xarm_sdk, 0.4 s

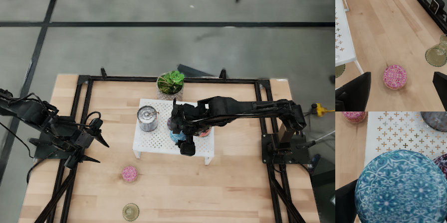R -15 -16 233, 1 45 -89, 100 -2 0, 63. L -91 256 240, -30 -68 -66, -92 40 0, 56. Camera -305 20 1041, 43 1 -90, 2 -100 0
right.set_servo_cartesian([-15.1, -15.9, 232.6, -179.8, -26.5, 88.6])
right.set_gripper_position(674)
left.set_servo_cartesian([-90.8, 256.2, 240.2, 179.9, -48.3, -113.5])
left.set_gripper_position(597)

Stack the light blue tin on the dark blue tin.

right.set_servo_cartesian([53.9, -3.8, 227.3, -179.5, -26.4, 73.7])
right.set_gripper_position(444)
left.set_servo_cartesian([-90.8, 256.2, 239.9, 179.9, -48.3, -113.5])
left.set_gripper_position(598)
